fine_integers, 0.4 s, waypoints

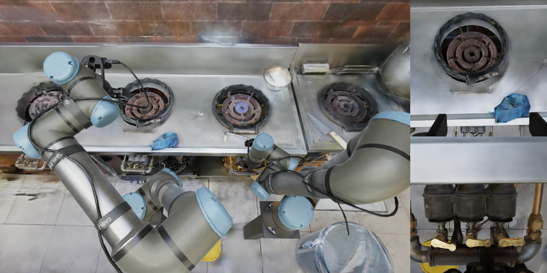R 254 -201 -19, 0 0 -100, -1 -100 0, 1. L 374 376 416, 45 0 -89, -1 -100 0, 88. Camera -144 24 1051, 48 1 -87, 1 -100 0
25413,-20054,-1891,-31395,114,-39,69,37359,37621,41615,30529,-132,7342,8760

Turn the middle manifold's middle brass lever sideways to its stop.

25609,-20060,-1932,-31386,118,-53,42,37360,37621,41618,30529,-132,7343,8760
